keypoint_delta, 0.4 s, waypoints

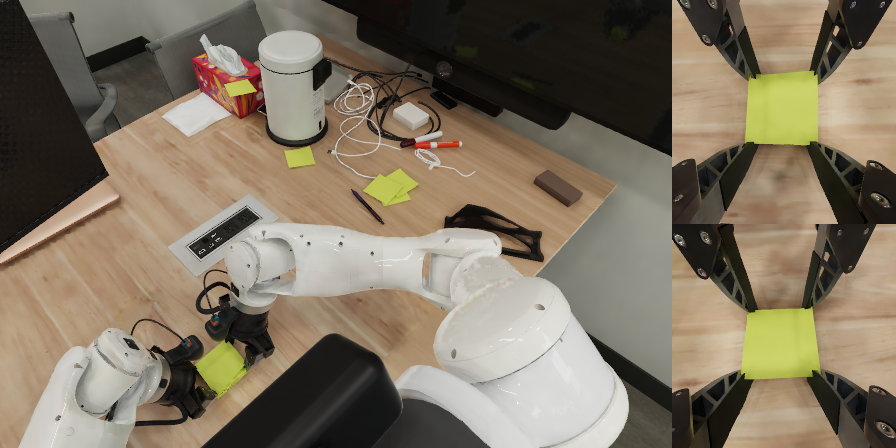R -183 799 339, -28 92 -27, -68 1 73, 57. L -245 802 280, 28 92 27, 69 0 -72, 56. Camera 815, 0 77 64, 100 0 0

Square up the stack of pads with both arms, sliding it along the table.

R480499481497499503502499496 L483499485498500504504499497
